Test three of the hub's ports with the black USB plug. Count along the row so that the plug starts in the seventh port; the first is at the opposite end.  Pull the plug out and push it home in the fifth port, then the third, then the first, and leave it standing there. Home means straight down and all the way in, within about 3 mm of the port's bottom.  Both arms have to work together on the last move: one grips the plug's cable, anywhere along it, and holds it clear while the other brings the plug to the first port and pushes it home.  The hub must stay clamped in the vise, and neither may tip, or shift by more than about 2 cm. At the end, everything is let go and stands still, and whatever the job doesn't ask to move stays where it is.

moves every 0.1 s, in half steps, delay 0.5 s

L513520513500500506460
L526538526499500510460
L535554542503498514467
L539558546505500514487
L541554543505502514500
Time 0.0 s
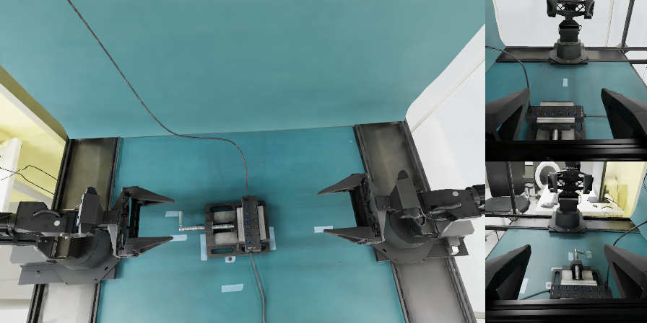C565 R542657291400500492492495600077 L461663288600505507507500400077

L544550541503502514500
L547546543501500512500
L547544543501498512500
L547542545501498510500
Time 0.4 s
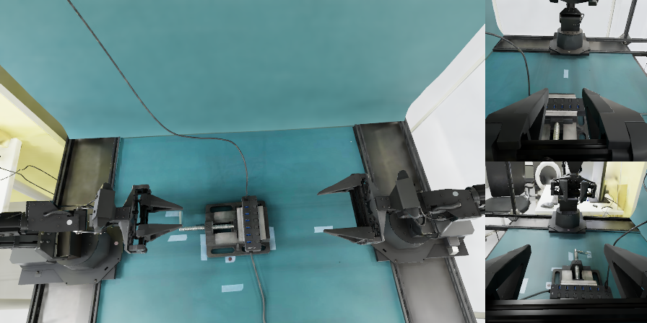C565 R542657291400500492492495600077 L465670292599512507507498400034

L549542545501500510500
L549542547501500510500
L549542547501498512500
L551542545503498512500
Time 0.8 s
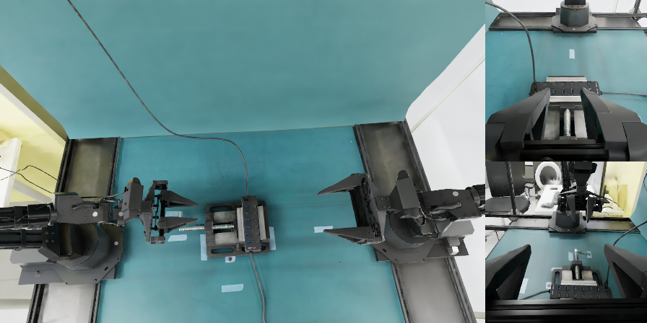C565 R542657291400500492492495600077 L472682298597523506506499400033

L551540545503498510500
L550536541504498508500
L544528537504498508500
L536518530502500506500
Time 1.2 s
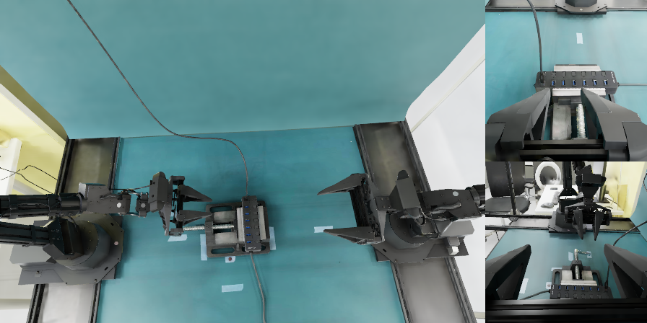C565 R542657291400500492492495600077 L480692305595532505506499400033

L530510526502498504500
L525500524
L521496519502498500500
L521494515
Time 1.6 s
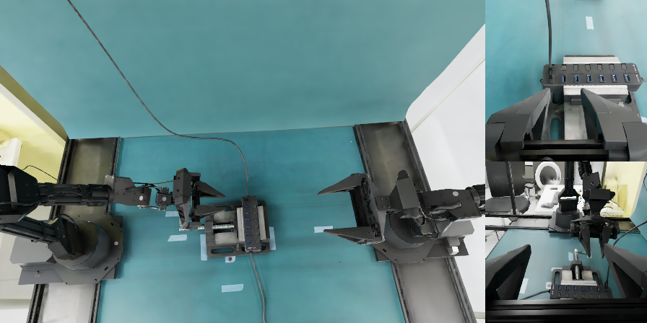C565 R542657291400500492492495600077 L488702310591540506506500400033

L521494515
L521492513502498498500
L519492513
L519490511502498500500
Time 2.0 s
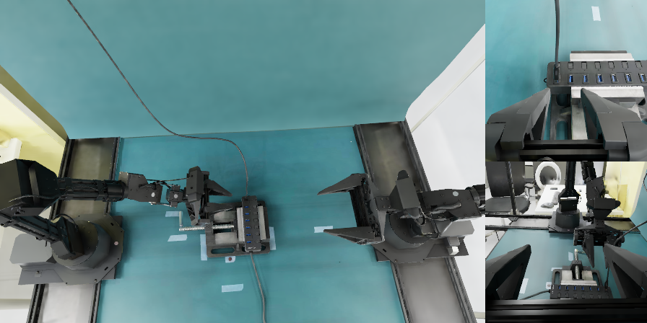C565 R542657291400500492492495600077 L492707313589545505506500400033

L517488509
L514484507
L510482503
L510478503502500494500
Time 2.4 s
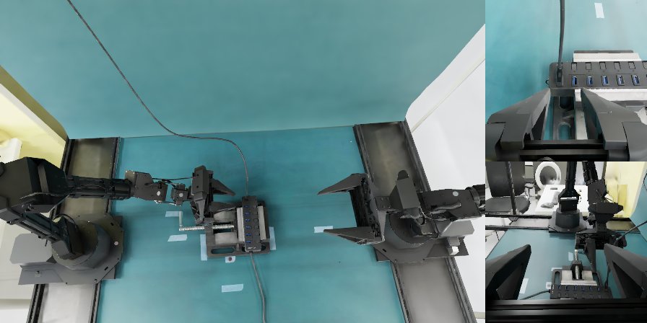C565 R542657291400500492492495600077 L494709314588547505506500400033

L510478503502500494500
L510478503502500494500
L510478503502500494500
L508480500
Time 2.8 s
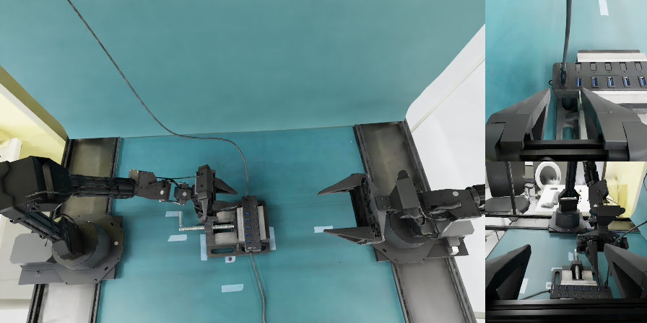C565 R542657291400500492492495600077 L495710316587548506507500400033

L508482500
L508482500
L508482500
L506482502
L506484502
L506484502
L506484502
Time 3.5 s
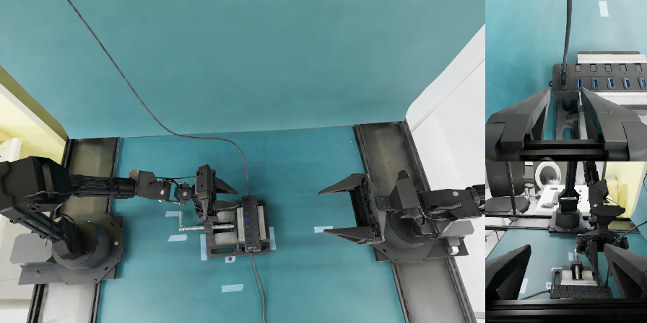C565 R543657291400500492492495600077 L496710316588548506507500400033

L506482502
L506482502
L506484502
L506484502
L506484502
L504486502
L504486502
L504486500
L504486500
L504488500
L504488500
L514494505
L524500505
L528508508498502498500
L524512505
L518510505
L516506505498498498491
L516506505500498498491
L518506501500500498495
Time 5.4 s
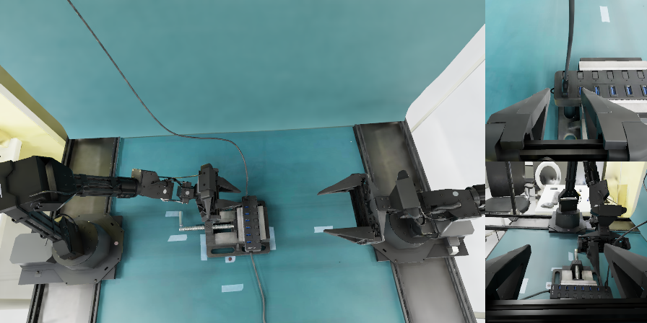C565 R543657291400500492492495600077 L498709316588546506507501400033

L518506501
L512502501
L508498498
L504496500
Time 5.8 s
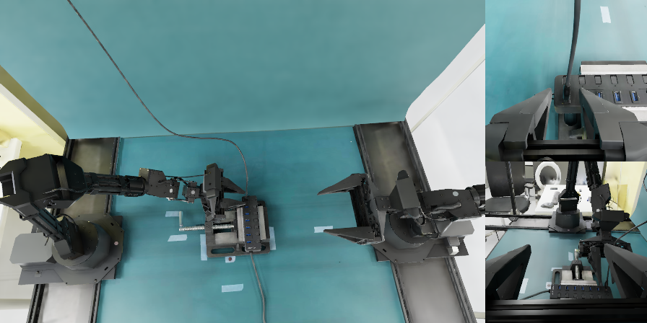C565 R543657291400500492492495600077 L501711317589546506506500400027

L504496498
hold
hold
hold
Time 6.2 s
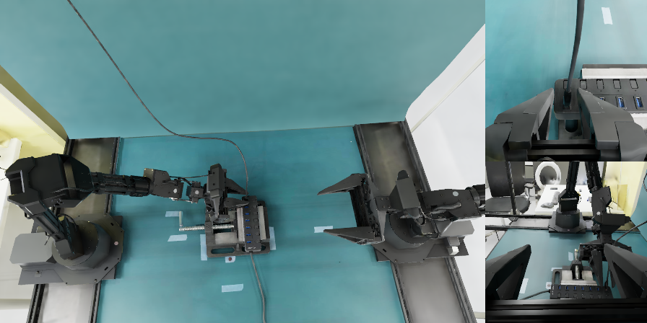C565 R543657291400500492492495600077 L503712317589546505506499400025

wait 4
L500500500500500500476
L500498502500500500476
L500500500500500500489
L500500502500500500495
L500500502500500500495
L500500502500500500495
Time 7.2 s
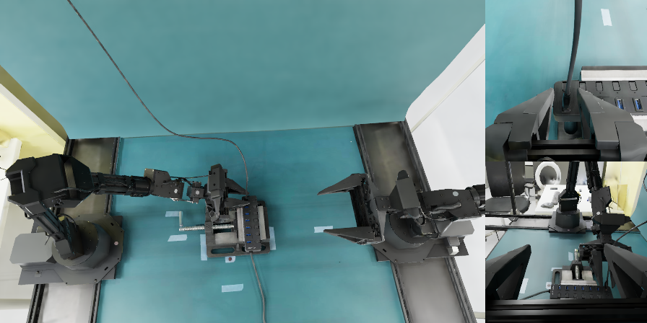C565 R543657291400500492492495600077 L504712317589545505506500400018

L502500500
L504502500
L514470501500498494495
L524440501501498490495
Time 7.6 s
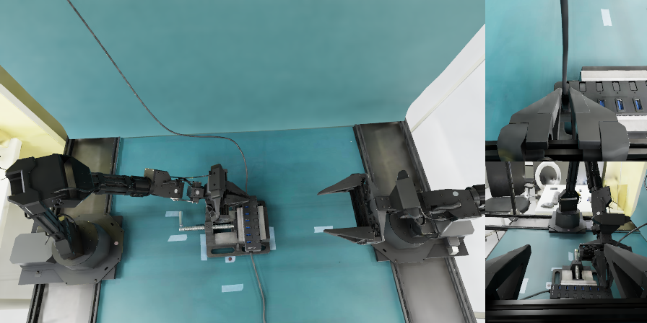C565 R543657291400500492492495600077 L504712317589545505506500400007

L528418502501500490495
L532400502503500486495
L532398500505502484495
L520424499505502488495
L502478492509504509495
L497498488515508519495
L496514474518512525495
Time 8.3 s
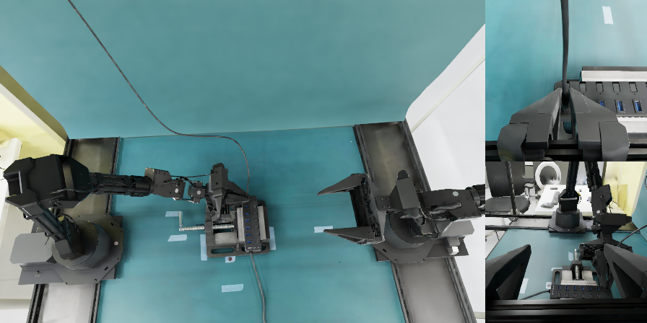C565 R543657291400500492492495600077 L505710317588547506507499400007

L494520472519512523495
L496516474519510519495
L497508484513506511495
L497504490510504505495
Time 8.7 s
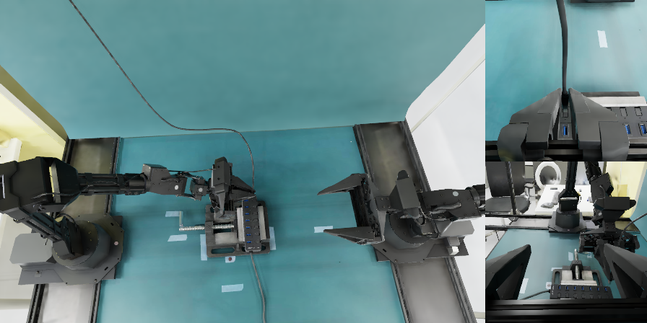C565 R543657291400500492492495600077 L508701316589546505505502400006

L495506492506502500495
L493510492504500500495
L489516489502500502495
L489518491
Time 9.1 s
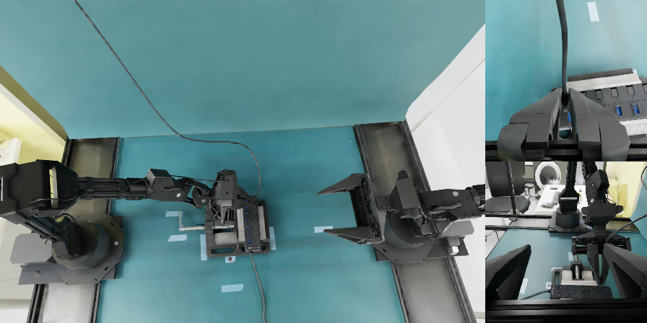C565 R543657291400500492492495600077 L507706311582557504497512401006

L487520491
L485524491498498502495
L486520493
L486518493
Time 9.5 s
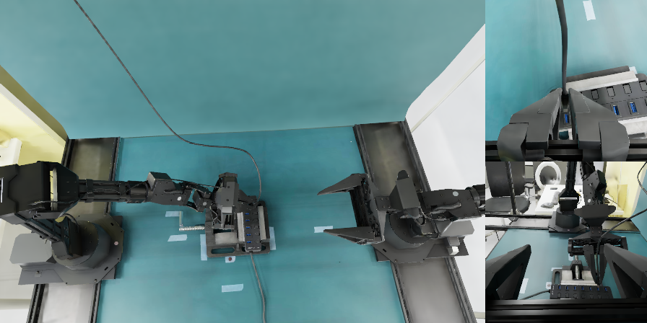C565 R543657291400500492492495600077 L508706310582557505494517402006

L488518495
L488518495
L490514497
L490512497
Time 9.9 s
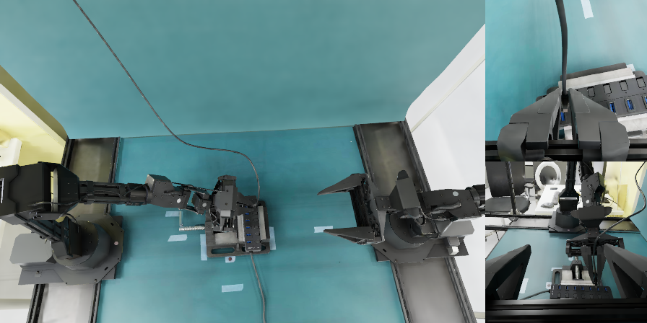C565 R543657291400500492492495600077 L507707308582556505494518402006

L490510497
L490510497
L490512497
L490512497
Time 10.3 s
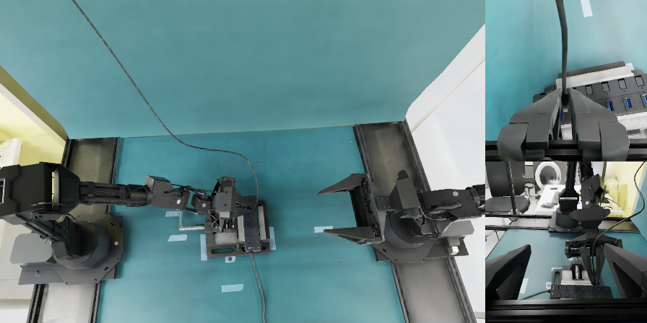C565 R543657291400500492492495600077 L507708308583556505495517402006

L490512497
L490512497
L490510497
L494508500
L496504500
L496504500
L496504500
L496504500
L496504500
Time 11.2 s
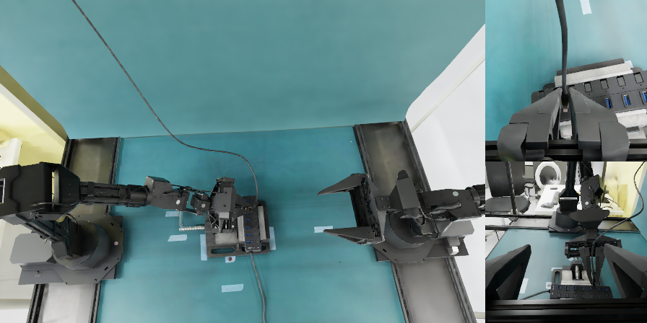C565 R543657291400500492492495600077 L506709308582557505494517402006

L496506500
L498504500
hold
L498504500
L498504500
L498504500
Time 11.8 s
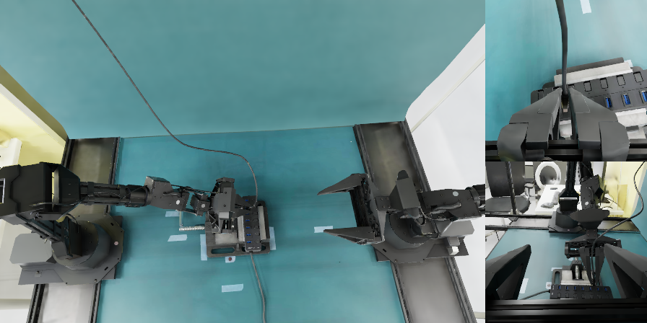C565 R543657291400500492492495600077 L506709308582557505495517402007

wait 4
L496502496502500494495
L495502492503498490495
L497506490501498490495
L498510492496498492495
L496514496
L496514500500498500495
L494516500
L494516500
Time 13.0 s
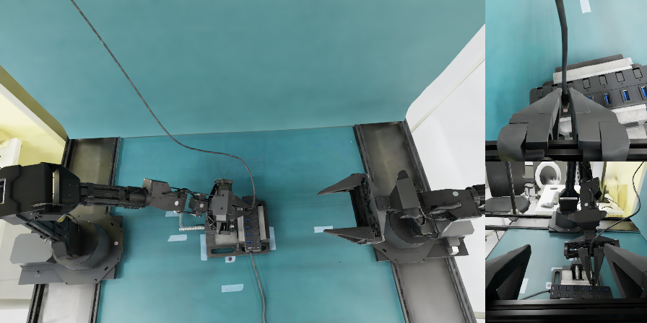C565 R543657291400500492492495600077 L505710307584555506495519402007

L497516484500504504495
L500516468498506504495
L502516468494504502495
L504516466488502499495
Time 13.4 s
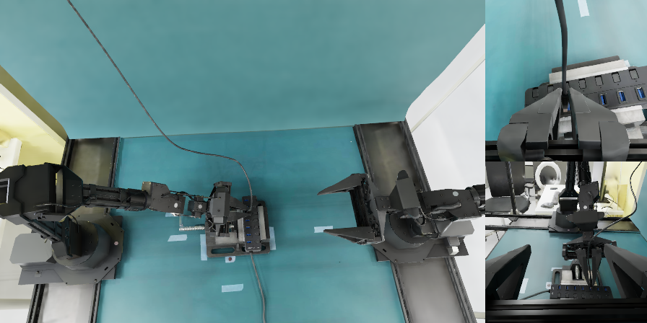C565 R543657291400500492492495600077 L505711306585551506496519402007

L499518482479492491495
L495522492473488486494
L484532501479488491494
L478538507486492499494
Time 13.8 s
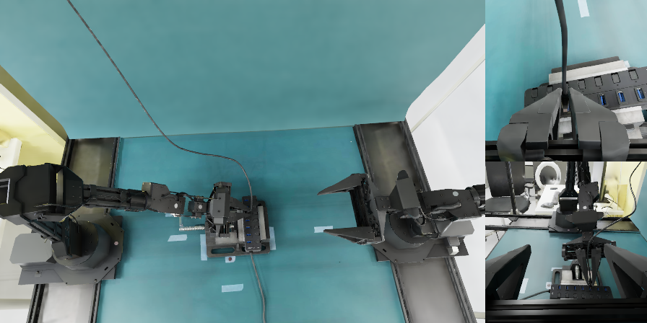C565 R543657291400500492492495600077 L505711306586551506496518402007

L478538507494494506495
L476546507497496510495
L474552506497498514495
L476550507499498514495
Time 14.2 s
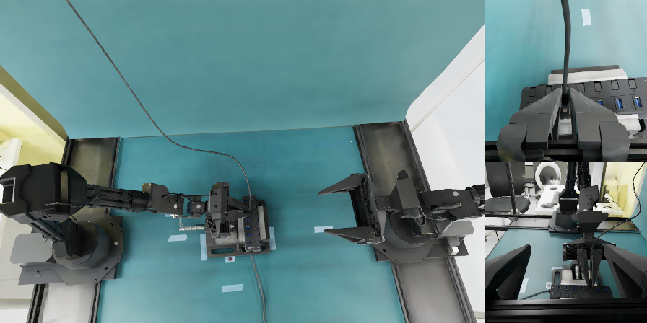C565 R543657291400500492492495600077 L505711306589545507504507400007

L474550506499498514495
L474556504499498516495
L472558504499498518495
L472562506499498518495
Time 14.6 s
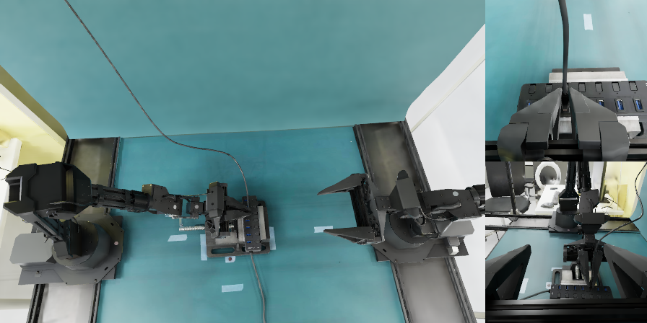C565 R543657291400500492492495600077 L505712306591542507506503400006

L470562506499498518495
L470564506501498518495
L468566506499498520495
L470564506499498520495
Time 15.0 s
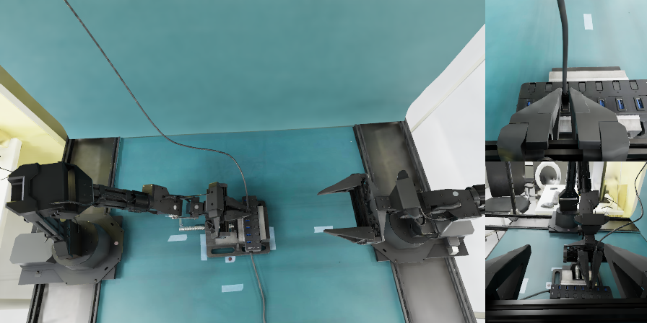C565 R543657291400500492492495600077 L505713306591541507506503400007

L470564506499498520495
L470564506499498520495
L470564506499498520495
L470564506499498520495
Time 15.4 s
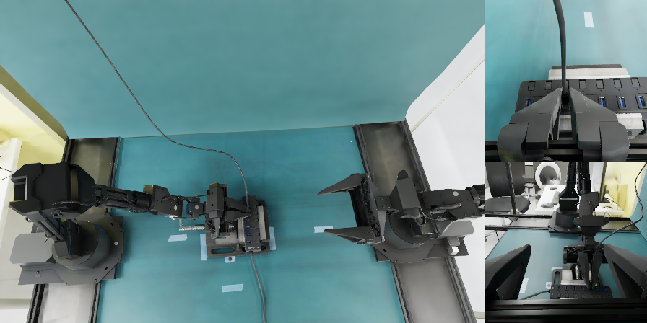C565 R543657291400500492492495600077 L505714306591541507506503400007

L470564506499498520495
L470564506497498520495
R498502502504500500477 L480540505497498514495
R494504504508500500477 L490516503496498508495
R492504507510500501487 L500494502494498504495
R491506511510502499500 L510476501494498498495
R485508517518504499500 L516450501498500494495
R479510519524504499500 L524424503501500490495
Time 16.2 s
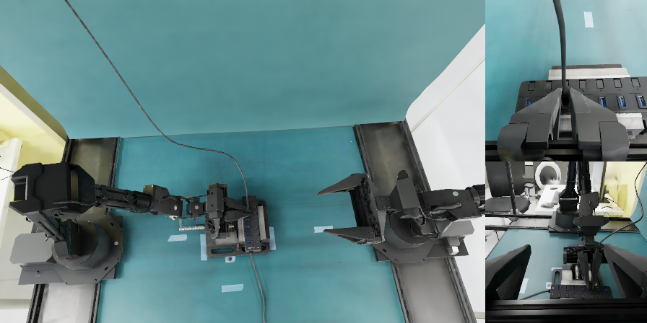C565 R543657291400500492492495599073 L505714306591541507506504400006

R481506517520502499500 L524422503503500488495
R479506519524502499500 L530404502505500484495
R477504521530502500500 L534394504503500482494
R470502524534502502500 L532400502503500484494
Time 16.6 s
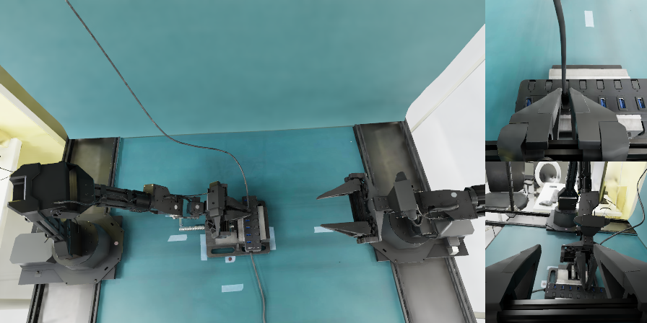C565 R541659292400500491491488599055 L505714307590543507507500400007

R470502526534502502500 L518436501502502492494
R470502526534502502500 L508470493510504507495
R468502524534502502500 L507488486517508515495
R468500524532502502500 L504506470521512521495
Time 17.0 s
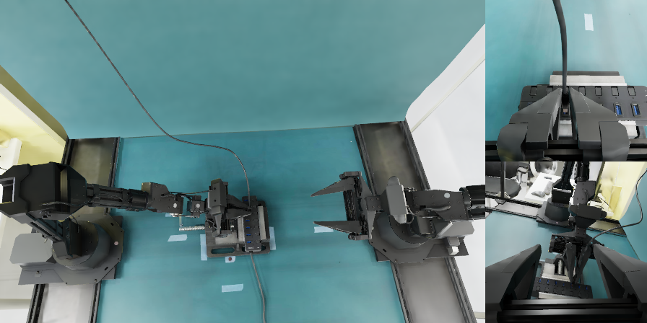C565 R539662295400504492492475596055 L506708307590543507508500400007

R472498524528504502500 L504512466523514521495
R479496521520504503500 L506506468517512515495
R479496519520502503500 L505504476514510507495
R479496521520502503500 L503504482510506501495
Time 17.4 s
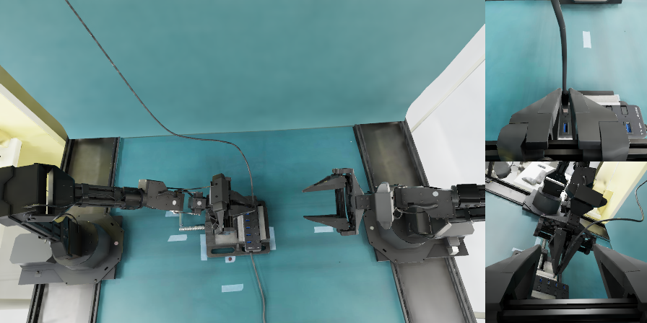C565 R534665298400506494492454589055 L508702306589544507507502400007

R479494521520502503500 L503506484508504498495
R485490515512504503500 L501506488
R487492513510502503500 L498506492
R485492513512502503500 L498506494
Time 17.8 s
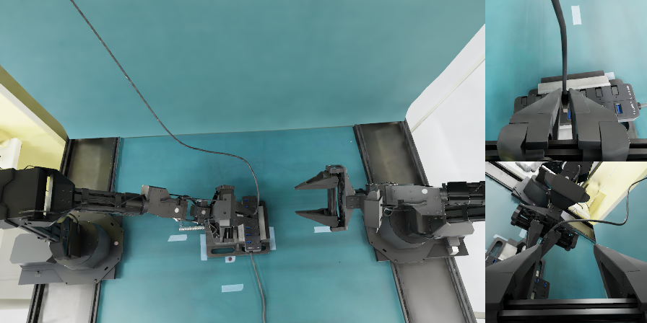C565 R530667301400508495492440579055 L507706301583555506498513401007

R483494515514502503500 L498506494
R487490515512504503500 L498504492
R487492515510504503500 L498504494500500496495
R485494515510502503500 L498504496
